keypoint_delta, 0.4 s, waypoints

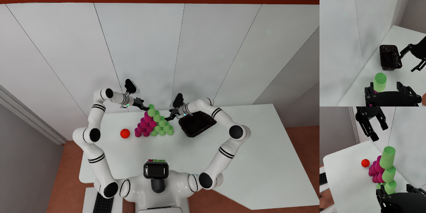R 37 1014 586, -54 80 27, 44 0 90, 61. L -117 948 623, 51 80 33, 55 0 -84, 61. Camera 1431, -2 84 54, 100 2 0

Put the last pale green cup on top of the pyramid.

R500500500498500496502500504 L480470487503499498497498506
